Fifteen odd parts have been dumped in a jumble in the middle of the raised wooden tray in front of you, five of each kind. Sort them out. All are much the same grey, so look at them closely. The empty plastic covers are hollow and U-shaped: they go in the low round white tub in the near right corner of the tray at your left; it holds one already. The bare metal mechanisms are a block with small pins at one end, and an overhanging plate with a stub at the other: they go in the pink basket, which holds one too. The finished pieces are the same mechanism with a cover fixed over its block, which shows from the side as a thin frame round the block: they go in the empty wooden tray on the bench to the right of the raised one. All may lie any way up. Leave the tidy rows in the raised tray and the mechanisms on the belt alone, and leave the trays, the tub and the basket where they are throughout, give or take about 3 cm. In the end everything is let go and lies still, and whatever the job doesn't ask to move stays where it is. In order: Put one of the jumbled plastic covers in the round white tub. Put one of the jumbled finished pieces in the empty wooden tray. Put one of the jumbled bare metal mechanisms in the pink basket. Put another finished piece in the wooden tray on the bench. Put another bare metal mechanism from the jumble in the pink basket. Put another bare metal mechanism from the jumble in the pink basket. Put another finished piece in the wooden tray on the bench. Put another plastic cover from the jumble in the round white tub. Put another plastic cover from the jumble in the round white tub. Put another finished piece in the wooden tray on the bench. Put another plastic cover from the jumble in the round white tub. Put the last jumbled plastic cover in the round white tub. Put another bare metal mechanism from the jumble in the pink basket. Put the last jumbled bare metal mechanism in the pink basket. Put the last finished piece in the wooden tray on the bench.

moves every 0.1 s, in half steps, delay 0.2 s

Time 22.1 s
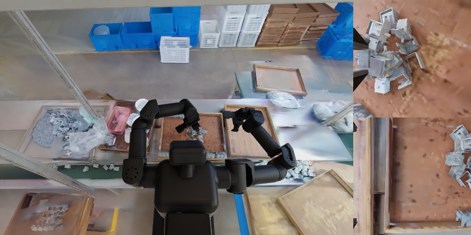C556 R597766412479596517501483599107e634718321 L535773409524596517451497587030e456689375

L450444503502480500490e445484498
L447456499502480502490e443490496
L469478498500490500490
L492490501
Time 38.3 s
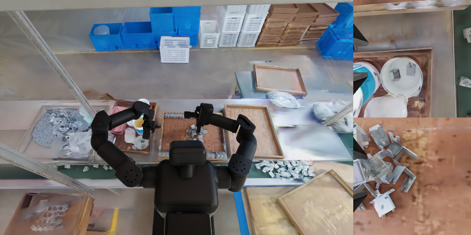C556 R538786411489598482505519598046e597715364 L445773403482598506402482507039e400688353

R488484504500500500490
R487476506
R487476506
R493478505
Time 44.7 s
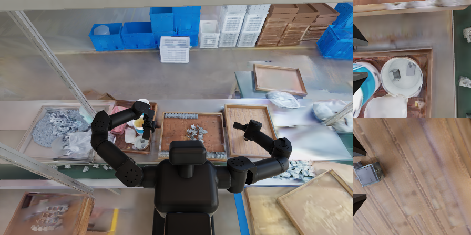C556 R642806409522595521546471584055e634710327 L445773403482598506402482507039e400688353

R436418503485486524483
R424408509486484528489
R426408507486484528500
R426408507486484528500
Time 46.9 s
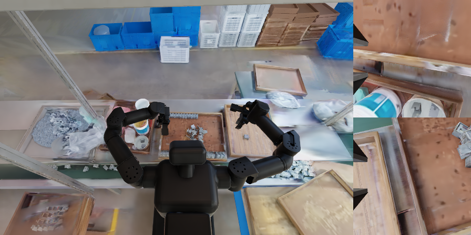C556 R609767409477597493527513595039e634700330 L476776420481596521402484485039e419698366

L650512489503472479500e584562522
L642510476497472480500e583562514
L632508465493472479500e582558506
L619506459489472479500e575554499
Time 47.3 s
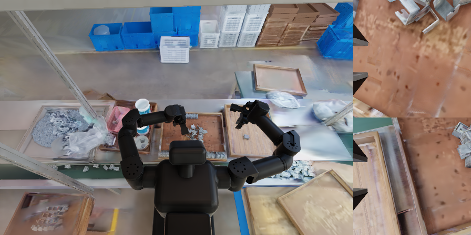C556 R609767409477597493527513595039e634700330 L506777419489597522407497465039e436709371

L599502457488474484500e564546495
L581502460488478486500e553538492
L558502467490484487500e537528493
L532502481493490493500e521518495
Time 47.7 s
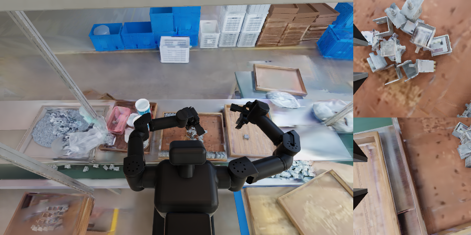C556 R609767409477597493527513595039e634700330 L528777411498599513415505447039e449717371

L513500492e510508497
hold
hold
hold
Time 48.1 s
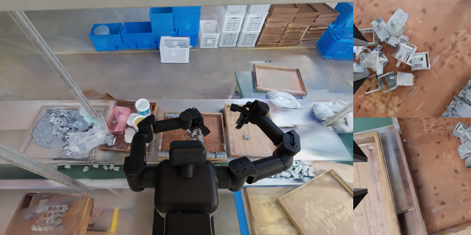C556 R609767409477597493527513595039e634700330 L532777409500600510418506444039e453720370

hold
L498514502497500505500
L497524507493500509500
L497530507494498511500
L499526504497498507500e517486506
L498522500e505484505
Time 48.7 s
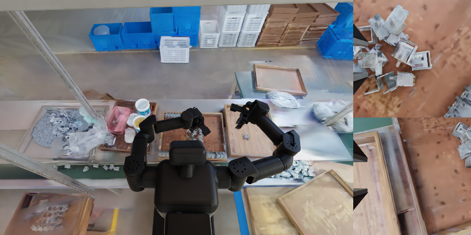C556 R609767409477597493527513595039e634700330 L531781410495600507418500443039e455720370

L495518505
L496520503
L498522500
L498524500
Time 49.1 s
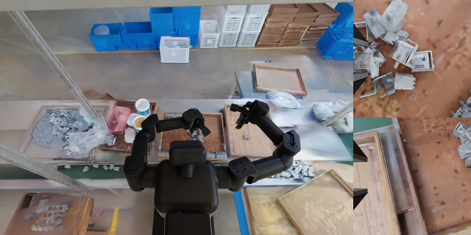C556 R609767409477597493527513595039e634700330 L531785411495600506418499443039e457719371

L498518498500502500475
L498510498500502500475
L498504500500500500484
L498502500500500500490e501490504
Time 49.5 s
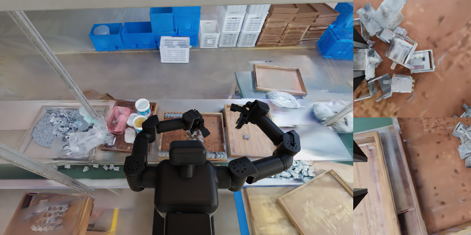C556 R609767409477597493527513595039e634700330 L531788410495600506418499443025e457720370

L498492500500500500490e499486506
L496482501500500502490
L498474500
L500472502
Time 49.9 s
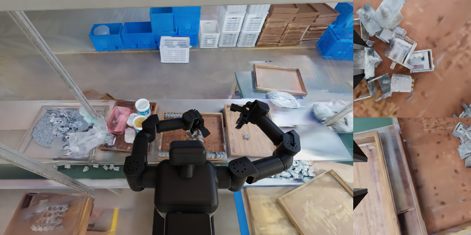C556 R609767409477597493527513595039e634700330 L531787410494600506418499443025e457718371

L481456507502494500490
L463440509504486499490
L441434514508476497490
L427438514509472495490e426458505
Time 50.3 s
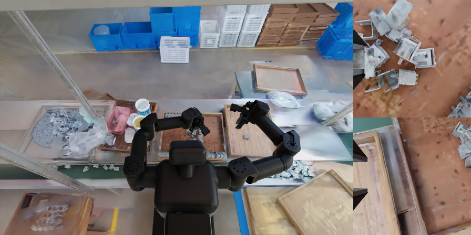C556 R609767409477597493527513595039e634700330 L527779411494600507421499439025e452715372

L417442516510470497490e424452503
L415440516512470498490
L417442512510470499490
L419440514510470497490
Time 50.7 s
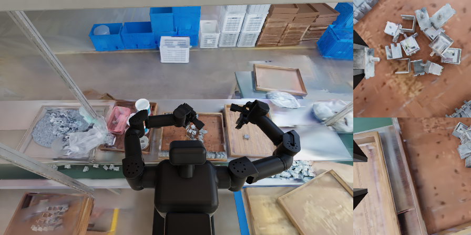C556 R609767409477597493527513595039e634700330 L511767414494599512437506422025e439708372

L453462511506482497490e463466495
L486486504e490476499
hold
hold
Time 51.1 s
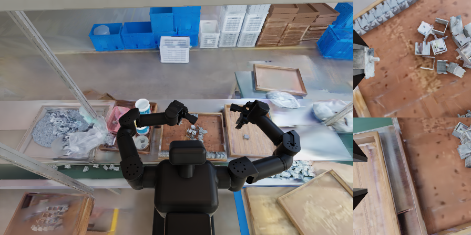C556 R609767409477597493527513595039e634700330 L501759416494599515449510415025e430703371

hold
L484502518502492498490e489502495
L432506564505468489490e463510485
L351514616509438478490e427520468
L260522644515412476490e402526447
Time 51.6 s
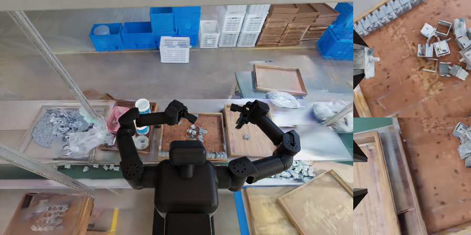C556 R609767409477597493527513595039e634700330 L496760421496599516457513411025e425704368

L171528632519394481490e391526431
L283518566511434490490e435514455
L252518530511432494490e436510447
L160516509520410499490e421508427
